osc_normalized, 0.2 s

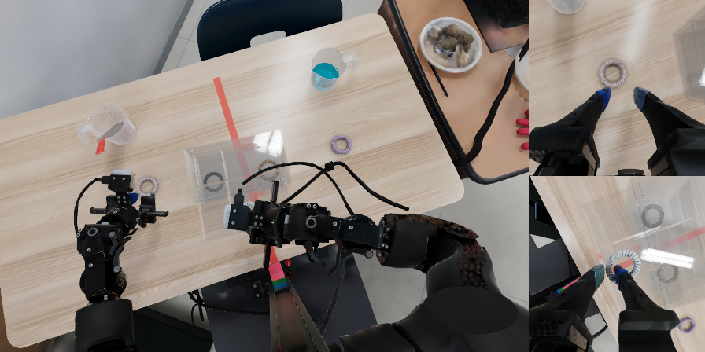R 193 18 130, 19 46 -87, 92 -40 -1, 13. L 334 250 54, 50 -17 -85, -33 -94 -1, 34. Camera 152 -1 768, 20 -6 -98, -29 -96 0

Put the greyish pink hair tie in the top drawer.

[0.003, 0.005, -0.006, -0.002, 0.003, 0.004, 1.00, 0.000, 0.000, 0.000, 0.000, 0.000, 0.000, 0.28]
